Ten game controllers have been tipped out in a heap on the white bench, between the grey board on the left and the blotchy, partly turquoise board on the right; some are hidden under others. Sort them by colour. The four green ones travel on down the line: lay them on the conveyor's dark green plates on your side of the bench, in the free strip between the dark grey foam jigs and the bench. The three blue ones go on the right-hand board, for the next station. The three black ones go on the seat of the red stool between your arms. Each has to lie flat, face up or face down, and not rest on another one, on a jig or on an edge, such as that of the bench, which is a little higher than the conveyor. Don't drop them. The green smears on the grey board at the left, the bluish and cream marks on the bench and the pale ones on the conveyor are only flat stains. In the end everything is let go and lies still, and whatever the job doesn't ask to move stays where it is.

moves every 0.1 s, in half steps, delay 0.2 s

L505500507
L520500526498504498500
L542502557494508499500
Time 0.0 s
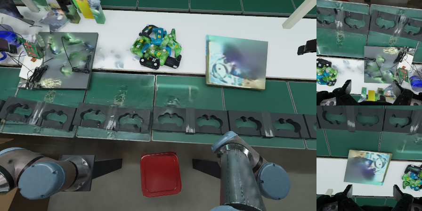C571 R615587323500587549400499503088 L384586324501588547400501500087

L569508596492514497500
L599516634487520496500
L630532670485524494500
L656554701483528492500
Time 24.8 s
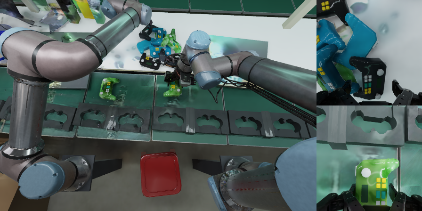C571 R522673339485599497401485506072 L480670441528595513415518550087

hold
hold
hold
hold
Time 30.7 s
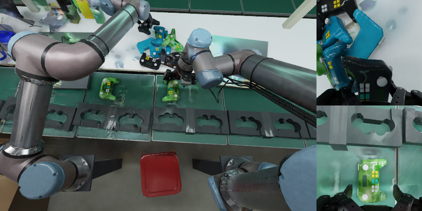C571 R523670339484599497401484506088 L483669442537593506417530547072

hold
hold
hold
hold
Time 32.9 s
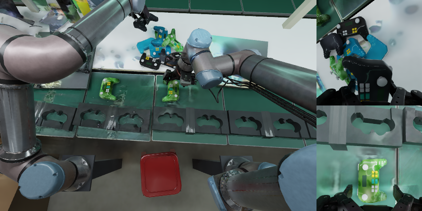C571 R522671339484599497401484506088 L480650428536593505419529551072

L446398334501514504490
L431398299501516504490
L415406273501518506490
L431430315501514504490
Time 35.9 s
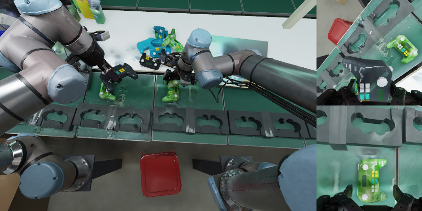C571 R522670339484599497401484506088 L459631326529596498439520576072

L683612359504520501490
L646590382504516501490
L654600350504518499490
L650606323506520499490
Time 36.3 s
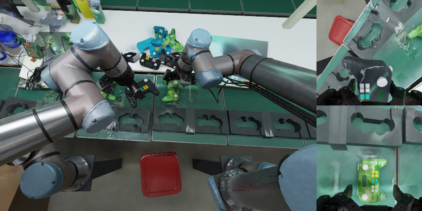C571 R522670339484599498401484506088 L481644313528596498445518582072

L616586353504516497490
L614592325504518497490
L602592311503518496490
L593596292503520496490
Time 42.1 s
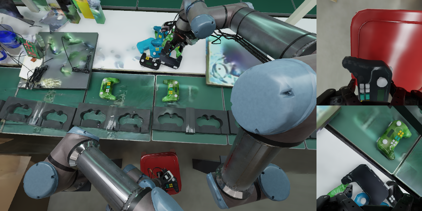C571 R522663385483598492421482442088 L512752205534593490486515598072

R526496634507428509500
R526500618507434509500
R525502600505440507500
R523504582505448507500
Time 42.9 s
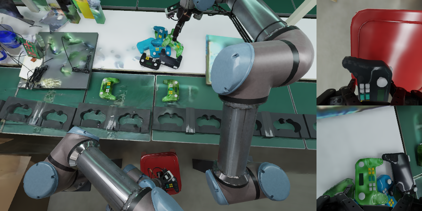C571 R527662413482598488464482408088 L512752205534593490486515598072

R503500510
R503500504
hold
hold
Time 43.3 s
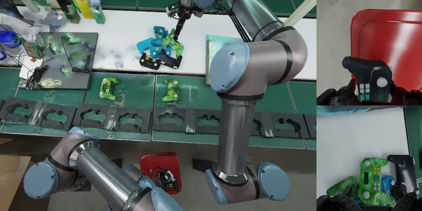C571 R528662416481598488470482406088 L512752205534593490486515598072

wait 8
R498510500 L504512497
R498522500500498502500 L506522497
R498534498 L510532497500500498490
R498544498 L510540497
R497546496 L510540497500502498490
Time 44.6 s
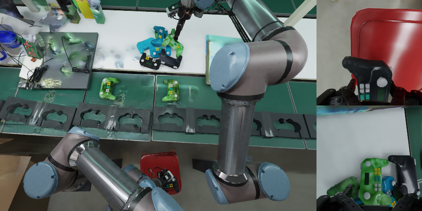C571 R528663416481598488470483406088 L512753205535593490486516598072

R496550497 L508542499
R493552495 L508542499
R491554495 L508542499
R489554493 L506542497500502498490
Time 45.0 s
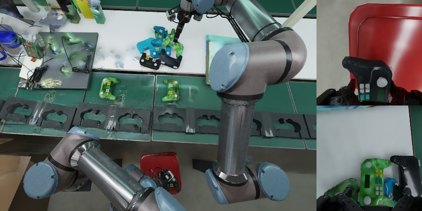C571 R528668416481597488471483406088 L513758205535593490487516598072

R491544495 L504534497
R491544495 L502534500
R491544495 L502536500
R489546493 L502536500
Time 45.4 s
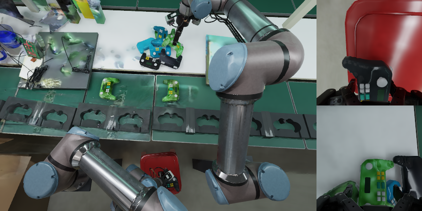C571 R527673416481597488471483406088 L514762204536593489488516598072

R491538495 L500528500
R493528495 L500520500
R494518497 L500512500
R496512497 L500506500
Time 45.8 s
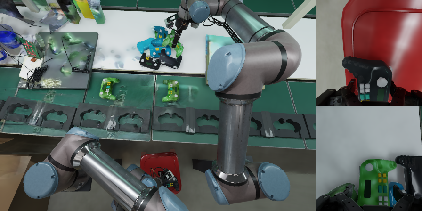C571 R526677415481597488471483406088 L514766204536593489488516598072

R496508499500498500460 L500504500500500500516
R496508499500498500460 L500504500500500500516
R498506498500498500460 L498502500500500500516
R498504498 L498502500500500500516
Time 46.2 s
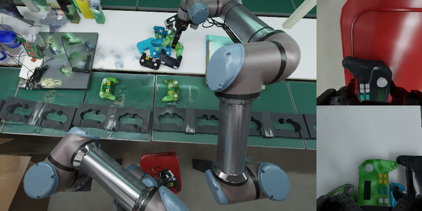C571 R526679415481597488471483406088 L514767204536593489488516598072

R500502500500500500460 L500500500500500500516
R500502500500500500460 L500500500
R500502500500500500460
R500502500500500500460
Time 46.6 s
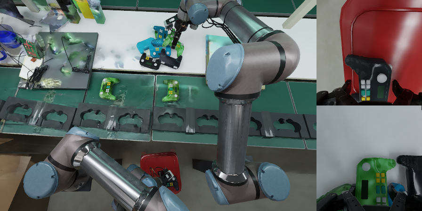C571 R526679415481597488471483406072 L514767204536593489488516598087

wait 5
R502490498 L498488500
R502478498 L494476503
R502466498 L492464503
R502456498 L488458504
R500444502 L488454504
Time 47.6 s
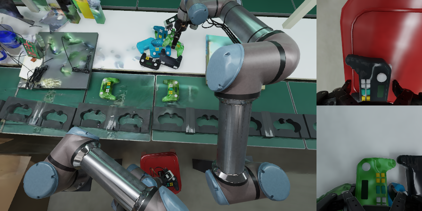C571 R525679415481597488472483406072 L514766204536593489488516598087

R501444504 L488456504
R501446504 L490456501
R501444504 L492454501
R501444504 L494452501
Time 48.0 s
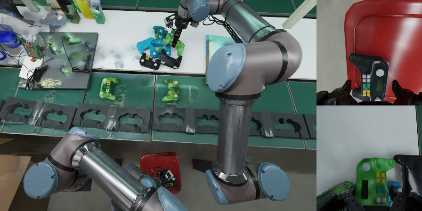C571 R526675414481597488472482406072 L513761205536593489488516598087

R501442504 L494452501
R500440502 L494450501
R500444502 L494454501
R500456502 L496466501
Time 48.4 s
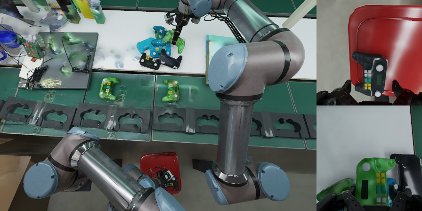C571 R525669415481597488472482406072 L512756205536593489488516598087

R500466502 L496478501
R500476502 L498488500
R500482502 L498494500
R500486502
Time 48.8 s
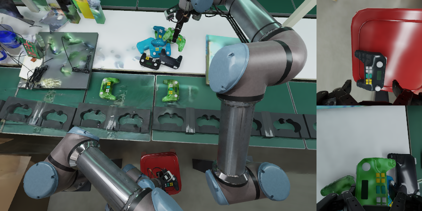C571 R525665414481597488472482406072 L512751205536593489488516598087

R502486502
R502488502
R502492502
R502496502
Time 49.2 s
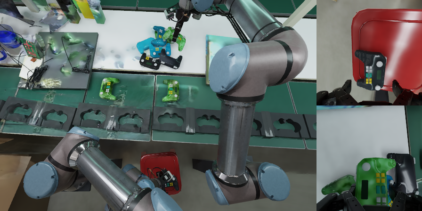C571 R525664415481597488472483406072 L512751205536593489488516598087

hold
hold
hold
hold
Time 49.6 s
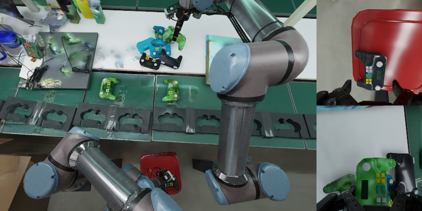C571 R526663415481597488472483406072 L511751205536593489488516598087

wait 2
R500502498
R499502494502494500490
R502502486506486499490
R503504475510474497490
R505502465514464496490
R506502453517454494490
R510504440519444491490
R513504430523436491490
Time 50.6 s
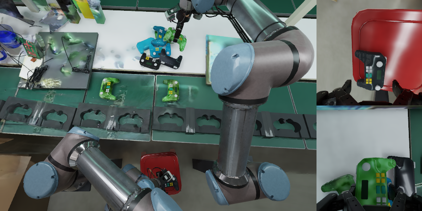C571 R526664413483598490480487403072 L512751205536593489488516598087

R517506415525428489490
R521508402524420487490
R526510390526414484490
R530512379526410480490
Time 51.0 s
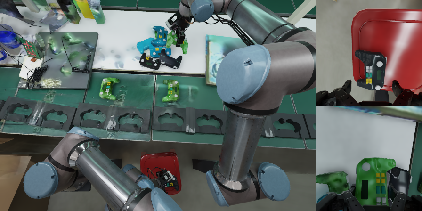C571 R528664405488599495505496400072 L512751205536593489488516598087

R535512368525408478490
R540514358525406476490
R542516349523404475490
R547518340521404473490
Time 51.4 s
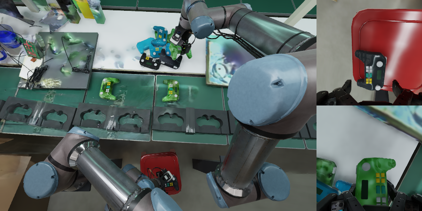C571 R532666391496600503540505409072 L512751205536593489488516598087

R551520336520406471490
R553520334518408469490
R555522335516412468490
R555522337514418468490
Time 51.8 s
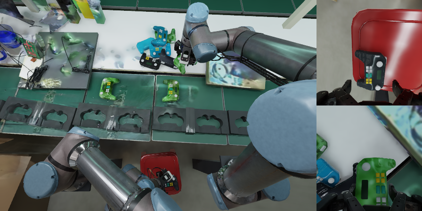C571 R537668373503599513573506432072 L512751205536593489488516598087

R556522343512422468490
R555520351510430470490
R553518364508436471490
R546516379509444475490
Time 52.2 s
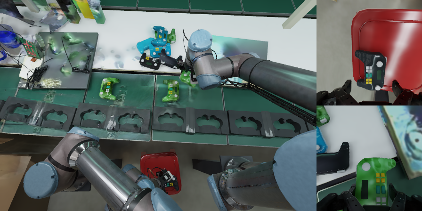C571 R544670354510597521592498461072 L512751205536593489488516598087

R541514396507454477490
R533512415506462481490
R524510438504474485490
R515506460501482492490
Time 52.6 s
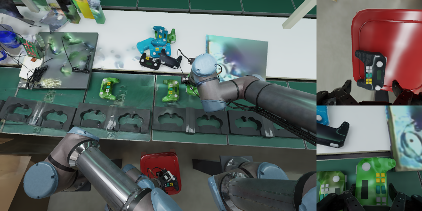C571 R549672340515595527598490482072 L512751205536593489488516598087

R509504477501490496490
R504502487
R501502494
hold
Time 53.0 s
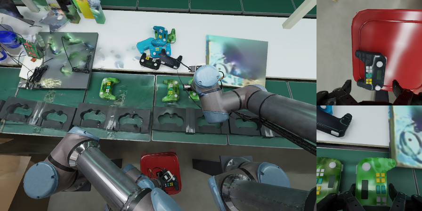C571 R552673333517594530599485493072 L512751205536593489488516598087

hold
hold
hold
hold
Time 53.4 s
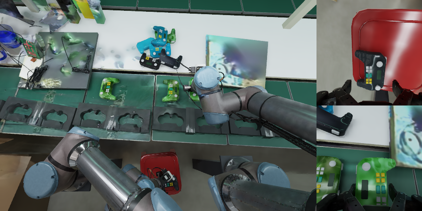C571 R552673333517594531599485494072 L512751205536593489488516598087

R500510502
R503522504498500498490
R503534506
R505544507496500499490
R507548509
R507550509494500501490
R505540507
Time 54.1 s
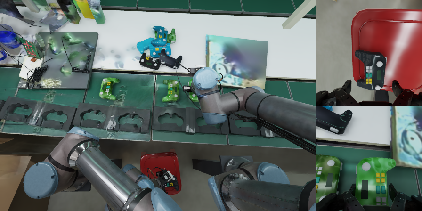C571 R552676333517594530599484494072 L512751205536593489488516598087

R505540505
R503540504
R503544504
R502540502
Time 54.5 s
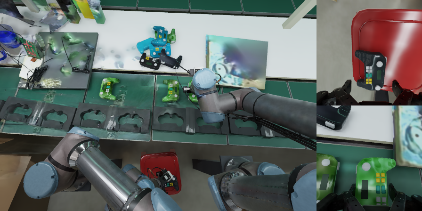C571 R553681334517594528599484494072 L512751205536593489488516598087

R502530502
R502520500
R502512500
R500506500
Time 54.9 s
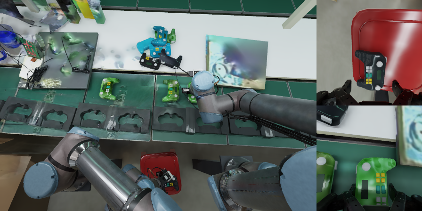C571 R553686334517595528599484494072 L512751205536593489488516598087

R500504500500502498517
R500502500500502498517
R500502500500502500517
R500500502500500500517
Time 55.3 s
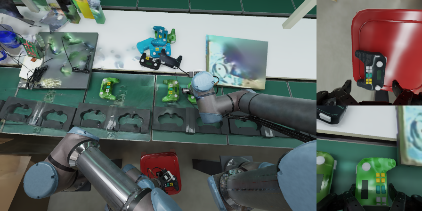C571 R553687334517595528599484494072 L512751205536593489488516598087

R500500502500500500517
hold
hold
hold
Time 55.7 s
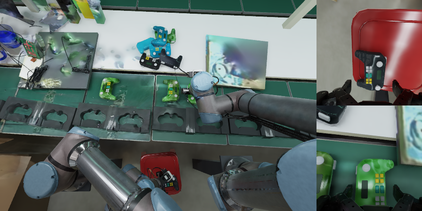C571 R553687334517594528598484494088 L512751205536593489488516598087

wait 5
R497488496
R497476494
R495464493
R493456493
R493452491
R493454493
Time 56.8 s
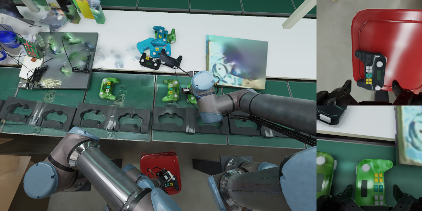C571 R553685334517595528598484494088 L512751205536593489488516598087

R495454493
R495454495
R496452497
R496450497
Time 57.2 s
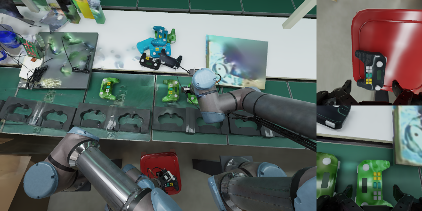C571 R553680333517595528598484494088 L512751205536593489488516598087

R496448499
R498452498
R498464498
R498476498
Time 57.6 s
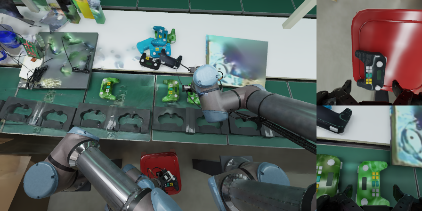C571 R552674332517595528598484494088 L512751205536593489488516598087

R498486500
R498492500
R498494500
hold
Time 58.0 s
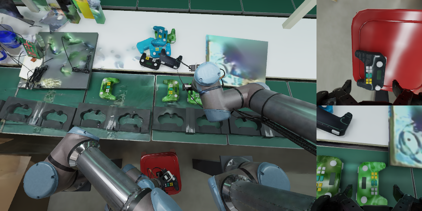C571 R552671332517595528598484494088 L512751205536593489488516598087

hold
hold
hold
hold
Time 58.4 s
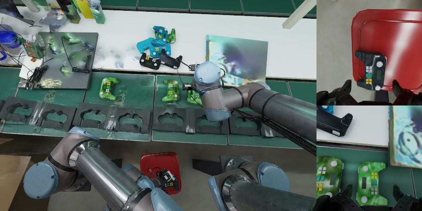C571 R552670332517594528598484494088 L512751205536593489488516598087

hold
R499500506
R491498521498500502500
R478494547497500506500
R462488578495500511500
R446484608494500515500
R432478638490500519500
R421476666489502524500
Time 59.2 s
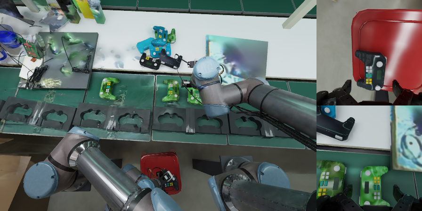C571 R549669337515595527599486494088 L512751205536593489488516598087

R412474687487502526500
R406474704488502530500
R401474715486502532500
R402478721486502534500
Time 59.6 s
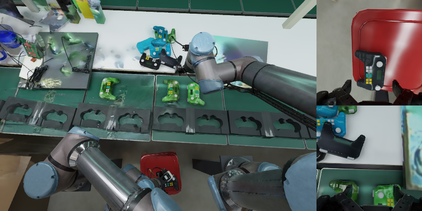C571 R540666356506597523600495494088 L512751205536593489488516598087

R405480723486504534500
R408484718486504534500
R413488709486504534500
R419492698486504534500
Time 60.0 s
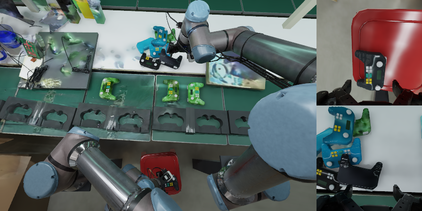C571 R528663382493598518599508493088 L512751205536593489488516598087

R428496683486504532500
R437500664488504532500
R447504644488502530500
R454506623489502526500
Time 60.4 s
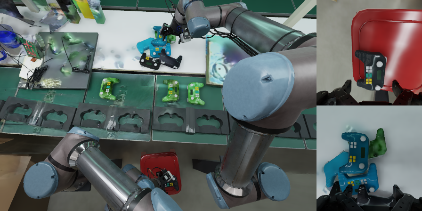C571 R519661404481597514598520491088 L512751205536593489488516598087

R463506602491502523500
R472506580492502517500
R481506557496502513500
R491506536497502508500
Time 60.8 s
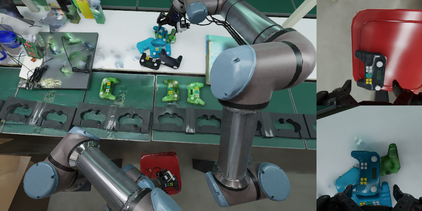C571 R512661422469595509594532489088 L512751205536593489488516598087

R495504521
R499504510
R501504506
R502504502
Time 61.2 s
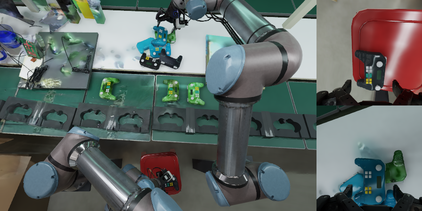C571 R510661427465593508593536488088 L512751205536593489488516598087

R502504502
R502504500
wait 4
R496512501498498498500
R494524501
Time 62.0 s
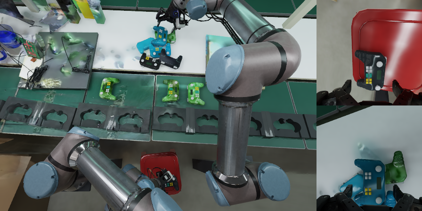C571 R510662428465593508592536487088 L512751205536593489488516598087

R490534501497496496500
R488540502497496496500
R486538500
R486540500
R484540502
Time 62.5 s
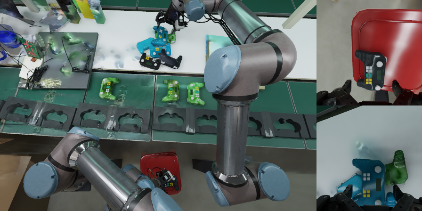C571 R509666428466594506593535488088 L512751205536593489488516598087

R482540502
R482540504
R482542504
R482542502
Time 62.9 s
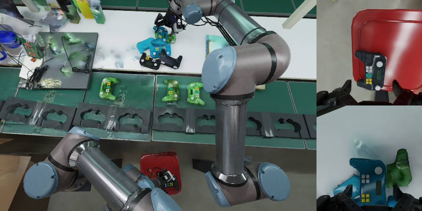C571 R508671428466594506593534488088 L512751205536593489488516598087

R482540502
R486530502
R490520501
R494512501
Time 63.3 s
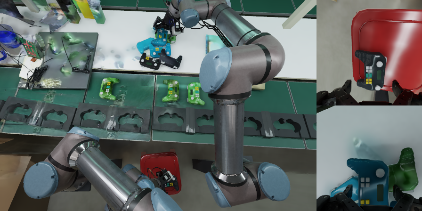C571 R506676429466594506593534488088 L512751205536593489488516598087

R496506501
R496502501500498500460
R496500501500498500460
R496498501500498500460
